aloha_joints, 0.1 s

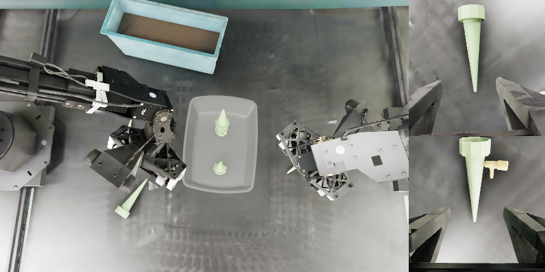R joints 11 4 34 -6 62 156, -35 -191 64, 14 -17 -98, -78 -62 0, 48. L joints 4 18 23 -30 74 141, -77 154 63, -50 31 -81, 54 84 -1, 46. Camera -133 1 686, 23 4 -97, 2 -100 -3
[0.073, 0.309, 0.397, -0.516, 1.295, 2.461, 0.68, 0.185, 0.076, 0.593, -0.111, 1.090, 2.718, 0.71]

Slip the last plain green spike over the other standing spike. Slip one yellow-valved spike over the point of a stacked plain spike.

[0.065, 0.321, 0.424, -0.527, 1.272, 2.473, 0.69, 0.176, 0.077, 0.590, -0.101, 1.082, 2.713, 0.71]
